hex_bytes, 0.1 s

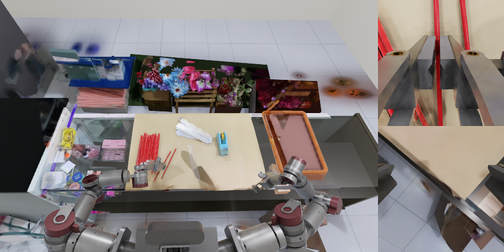R 430 1187 409, -3 96 29, 73 -18 66, 82. L -148 1306 559, 22 88 42, 89 -1 -45, 4. Camera 1325, 2 83 55, 100 -2 0

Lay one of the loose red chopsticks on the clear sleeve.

8008008008008008000198117FD7D38017F4804FE7
